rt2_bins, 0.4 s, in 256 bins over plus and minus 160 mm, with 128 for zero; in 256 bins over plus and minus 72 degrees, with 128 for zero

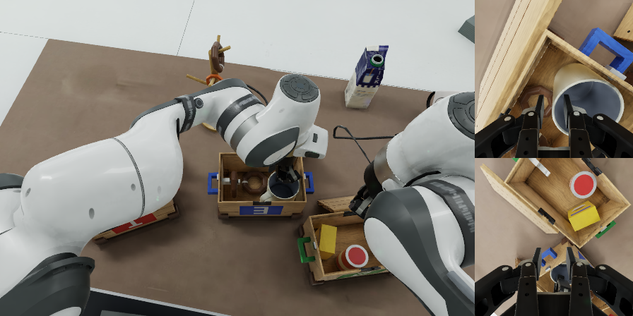R 417 -199 256, 10 3 -99, -86 50 -8, 34. L 512 -28 95, -2 2 -100, -74 -68 0, 28. Camera 147 0 880, 44 9 -89, 19 -98 -1

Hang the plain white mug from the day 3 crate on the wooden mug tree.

0 128 128 128 128 128 128 155 128 128 128 128 128 128 174
